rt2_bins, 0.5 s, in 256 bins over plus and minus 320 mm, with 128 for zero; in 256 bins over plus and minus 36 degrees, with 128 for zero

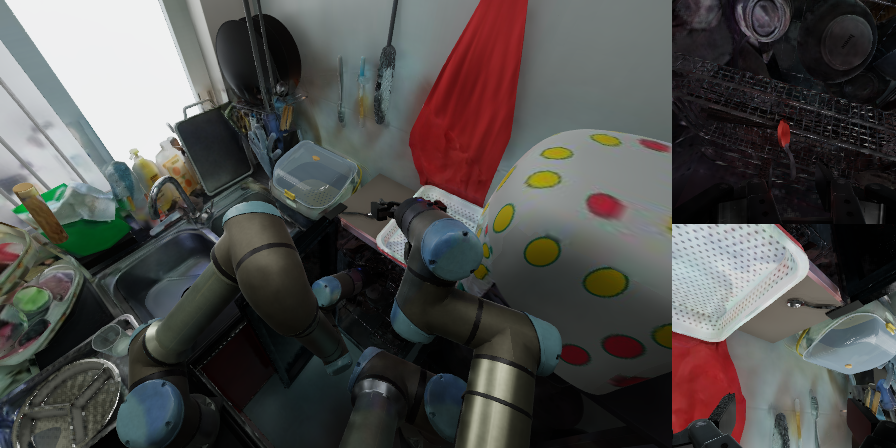R 376 -228 617, 85 1 -52, -1 100 1, 88. L 446 -237 211, 55 -63 -54, 61 75 -26, 39. Camera -115 -70 1104, 66 -1 -75, -2 -100 0

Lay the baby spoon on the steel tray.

0 128 128 128 128 128 128 0 134 122 124 128 128 129 144
